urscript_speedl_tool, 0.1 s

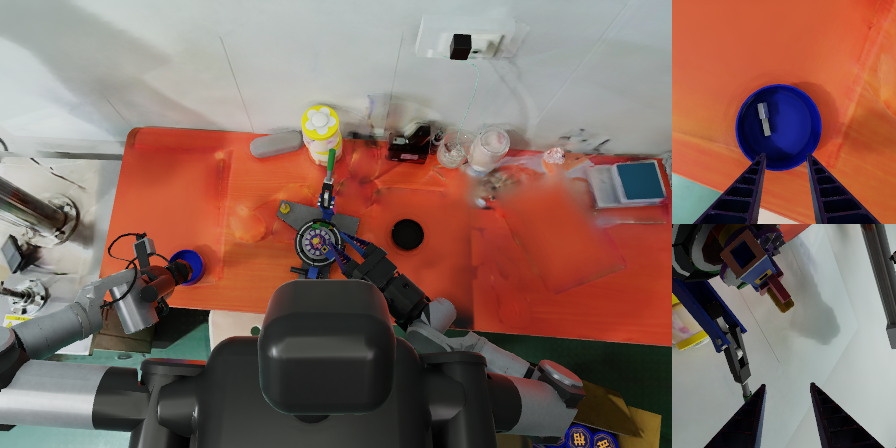R 2 1010 290, -74 7 67, -64 -40 -65, 40. L -405 1164 249, 0 90 44, 90 -19 39, 37. Camera 1244, 0 95 31, 100 0 0

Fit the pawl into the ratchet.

speedl(in_tool([0.000, 0.000, 0.000, 0.00, 0.00, 0.00]), a=5) # right
rq_move(157) # right
speedl(in_tool([0.024, -0.004, 0.025, 0.39, -0.20, -0.18]), a=5) # left
rq_move(166) # left
